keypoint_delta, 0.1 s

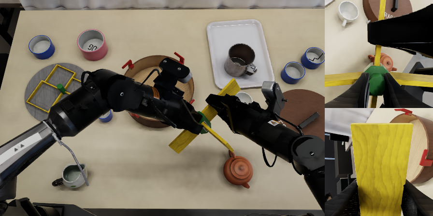R 117 607 252, -60 48 64, 50 85 -17, 43. L 59 589 219, 67 74 6, 57 -46 -67, 18. Camera 849, -1 93 37, 100 1 0

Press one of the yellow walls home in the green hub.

R499500501498511489487494493 L498501496495503517515487493
